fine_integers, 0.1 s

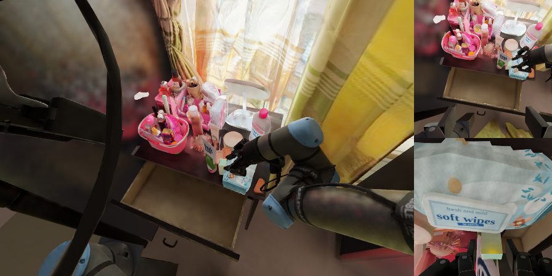R 383 51 81, 3 64 -77, -100 4 -1, 42. L 174 211 512, 42 -1 -91, -2 -100 0, 88. Camera 57 11 696, 56 18 -81, 18 -98 -10
38334,5127,8090,-17741,18516,6357,4207,17389,21074,51203,30597,-294,6811,8759

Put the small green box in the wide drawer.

38272,6056,7282,-17740,18509,6362,4197,17379,21079,51198,30595,-317,6803,8760
